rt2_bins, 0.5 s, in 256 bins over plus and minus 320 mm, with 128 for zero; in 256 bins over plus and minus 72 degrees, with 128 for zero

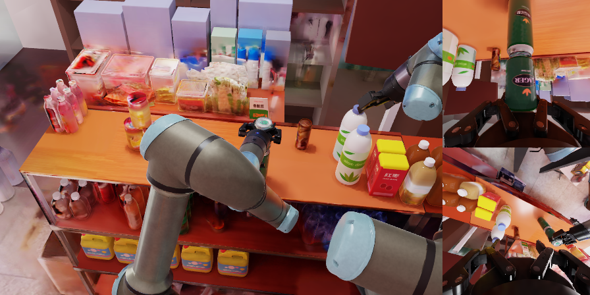R 373 -352 415, 46 5 -89, -2 100 4, 88. L 562 -101 257, 81 -52 -27, 54 84 0, 64. Camera -331 309 1094, 69 -20 -70, -28 -96 0

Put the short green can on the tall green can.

0 128 128 128 128 128 128 0 128 128 126 128 128 128 188
